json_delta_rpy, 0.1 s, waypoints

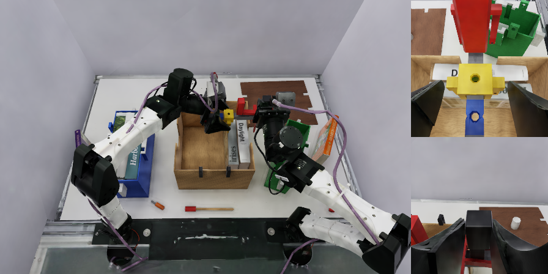R 311 -173 359, 99 1 13, 1 -100 1, 26. L 311 -61 278, 1 -96 -27, -100 -1 1, 79. Camera -162 15 944, 51 -1 -86, -1 -100 0

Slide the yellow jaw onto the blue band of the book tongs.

{"right": {"position": {"x": 0.0, "y": 1.0, "z": 0.3}, "rotation": {"roll": -0.2, "pitch": 0.0, "yaw": 0.0}, "grip": 0.00}, "left": {"position": {"x": 0.7, "y": 0.4, "z": 3.7}, "rotation": {"roll": -0.7, "pitch": -0.5, "yaw": -0.4}, "grip": 0.93}}
